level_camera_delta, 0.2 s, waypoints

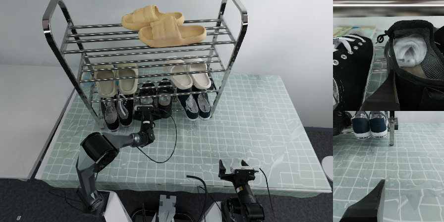R 318 788 269, 1 39 92, 100 0 -1, 95. L -80 777 557, -4 32 95, 100 2 4, 72. Camera 907, 2 82 57, 100 -3 0

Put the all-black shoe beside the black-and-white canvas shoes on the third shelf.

L502501468499501499460
